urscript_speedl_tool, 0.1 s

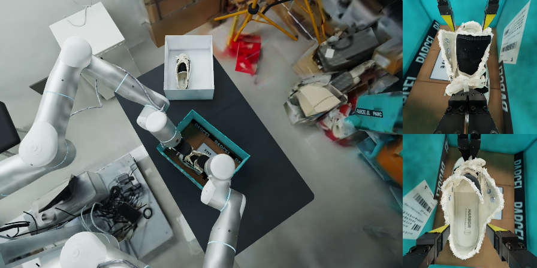R 46 1227 137, -12 99 9, 57 0 82, 66. L -83 1241 227, 29 94 -20, -57 0 -82, 0. Camera 1309, 0 96 26, 100 0 0

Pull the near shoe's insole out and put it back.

speedl(in_tool([0.018, -0.009, -0.040, 0.06, 0.03, 0.00]), a=5) # right
rq_move(55) # right
speedl(in_tool([0.000, 0.000, 0.000, 0.00, 0.00, 0.00]), a=5) # left
rq_move(255) # left
